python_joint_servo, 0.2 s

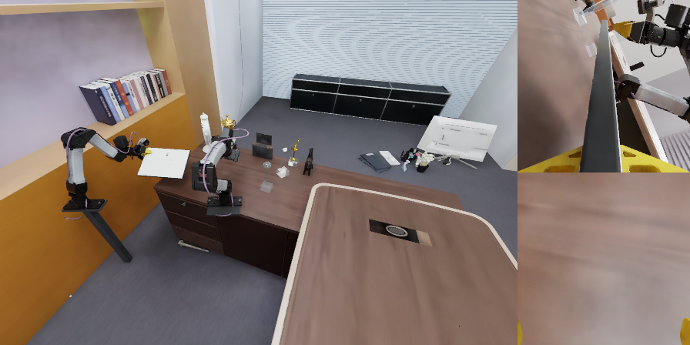R joints -12 43 43 -53 -11 4, 218 -412 172, 62 7 -78, -14 -97 -20, 84. L joints -23 116 49 63 74 -63, 310 94 146, -13 -99 -2, -40 3 91, 10. Camera -829 -583 908, 77 -1 -64, -2 -100 -1
right.servo_j([-0.201, 0.750, 0.755, -0.919, -0.194, 0.077])
right.gripper.move(0.084)
left.servo_j([-0.402, 2.028, 0.858, 1.104, 1.293, -1.091])
left.gripper.move(0.010)

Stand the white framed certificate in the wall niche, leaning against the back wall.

right.servo_j([-0.334, 0.643, 0.718, -0.916, -0.173, 0.007])
right.gripper.move(0.083)
left.servo_j([-0.388, 1.819, 0.812, 1.009, 1.174, -0.889])
left.gripper.move(0.000)
